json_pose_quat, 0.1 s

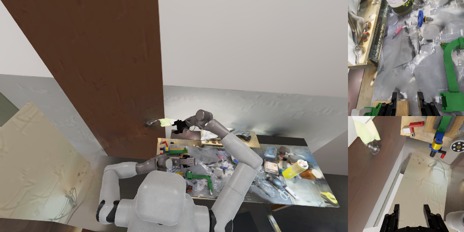R 518 -7 343, 14 68 -72, -94 -14 -31, 43. L 395 -144 126, 37 -68 -63, -90 -9 -42, 35. Camera -102 -39 1193, 65 4 -76, 8 -100 2
{"right": {"position": [0.518, -0.007, 0.343], "rotation": [0.338, -0.736, 0.564, 0.163], "gripper": 0.043}, "left": {"position": [0.395, -0.144, 0.126], "rotation": [0.105, 0.611, -0.666, 0.416], "gripper": 0.035}}

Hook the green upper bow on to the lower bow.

{"right": {"gripper": 0.044}, "left": {"position": [0.335, -0.179, 0.067], "rotation": [0.226, 0.675, -0.639, 0.293], "gripper": 0.036}}
